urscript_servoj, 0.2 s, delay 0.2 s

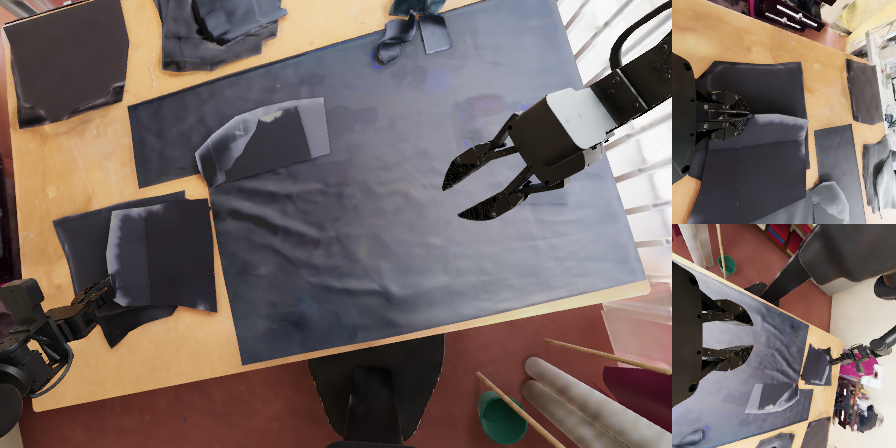R joints -131 -51 127 -101 -59 2 73, 395 -115 343, -30 53 -79, 87 49 0, 36. L joints 105 61 70 -109 84 21 2, 238 632 69, 49 15 -86, 17 -98 -7, 9. Camera 303 3 815, 11 11 -99, 2 -99 -11
servoj([-2.2804, -0.8831, 2.2249, -1.7713, -1.0377, 0.0339, 1.2759]) # right
rq_move(169) # right
servoj([1.8343, 1.0659, 1.2250, -1.8977, 1.4631, 0.3736, 0.0340]) # left
rq_move(233) # left

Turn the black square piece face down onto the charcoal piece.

rq_move(168) # right
servoj([1.8282, 1.1422, 1.1765, -1.6867, 1.4333, 0.3117, -0.0872]) # left
rq_move(255) # left
